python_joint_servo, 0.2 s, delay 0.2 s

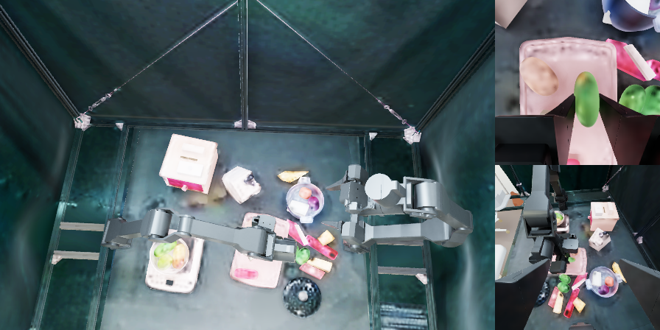R joints 2 42 86 -83 2 2, 23 -239 345, 12 76 -64, 99 -17 -1, 86. L joints -16 130 109 -61 -19 -84, -9 -95 51, 30 -17 -94, -24 -97 10, 22. Camera -272 -47 1349, 37 1 -93, 2 -100 -1
right.servo_j([0.033, 0.727, 1.493, -1.455, 0.034, 0.043])
right.gripper.move(0.086)
left.servo_j([-0.281, 2.273, 1.908, -1.071, -0.328, -1.458])
left.gripper.move(0.022)

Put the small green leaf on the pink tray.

left.servo_j([-0.277, 2.321, 1.891, -1.000, -0.325, -1.449])
left.gripper.move(0.012)
